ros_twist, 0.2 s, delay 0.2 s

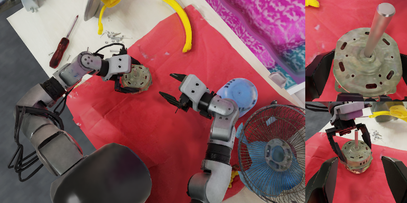R 302 123 166, -27 90 -34, 96 28 -2, 51. L 270 225 62, 56 -58 -59, -71 -70 2, 81. Camera 123 -13 949, 15 16 -98, 74 -67 0

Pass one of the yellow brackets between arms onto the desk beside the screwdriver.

right_twist: {linear: {x: -0.114, y: -0.229, z: -0.072}, angular: {x: -0.18, y: 0.06, z: -0.87}}
right_gripper: {position: 0.050}
left_twist: {linear: {x: -0.070, y: 0.073, z: 0.019}, angular: {x: 0.00, y: 0.02, z: 0.00}}
left_gripper: {position: 0.082}
